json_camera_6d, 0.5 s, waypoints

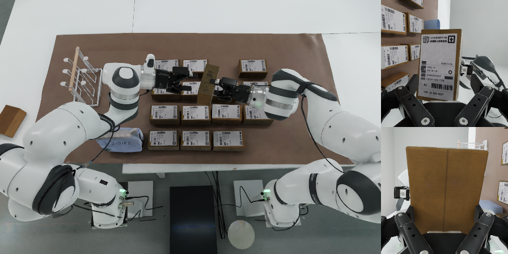R 79 -168 990, -97 -24 11, 2 35 94, 79. L 17 -179 968, 96 5 28, 27 -39 -88, 88. Camera 1135, -1 -37 -93
{"right": {"position": [0.079, -0.168, 0.990], "rotation": [0.260, -0.906, 0.335, 0.019, 0.351, 0.936], "gripper": 0.079}, "left": {"position": [0.017, -0.179, 0.968], "rotation": [-0.063, -0.920, 0.387, 0.274, -0.389, -0.880], "gripper": 0.088}}

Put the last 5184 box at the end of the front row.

{"right": {"position": [0.080, -0.168, 0.991], "rotation": [0.262, -0.904, 0.337, 0.021, 0.355, 0.935], "gripper": 0.038}, "left": {"position": [0.047, -0.180, 0.979], "rotation": [-0.054, -0.918, 0.394, 0.299, -0.391, -0.870], "gripper": 0.088}}
